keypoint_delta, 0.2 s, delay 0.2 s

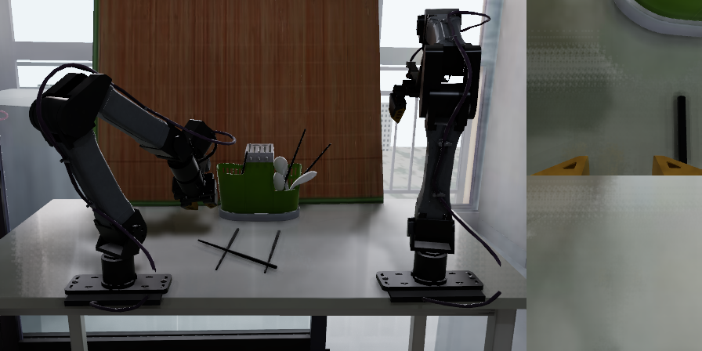R 371 187 1228, -3 90 44, 100 2 2, 93. L -149 393 1208, 17 75 64, 98 -15 -8, 27. Camera 483, 0 26 97, 100 0 0

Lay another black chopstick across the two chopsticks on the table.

R500500500 L499495504535442529531430557
